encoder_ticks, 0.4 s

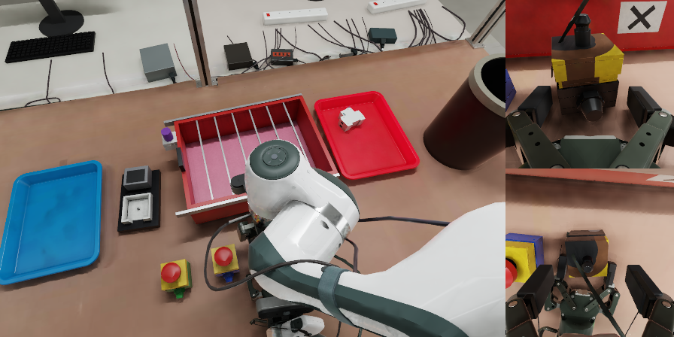R joints -73 -23 126 -126 25 135 32, 319 -85 109, 0 -2 -100, 10 -99 2, 82. L joints -90 54 5 -99 88 112 -153, 291 -87 17, 96 -9 -26, -9 -100 0, 83. Camera 143 -7 790, 47 -10 -88, -22 -98 -1
1218,1787,3483,617,2329,3588,2408,82,1029,2663,2110,921,3053,3317,311,83

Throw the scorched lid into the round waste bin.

1212,1793,3499,600,2342,3615,2374,82,1029,2663,2110,921,3053,3317,311,83
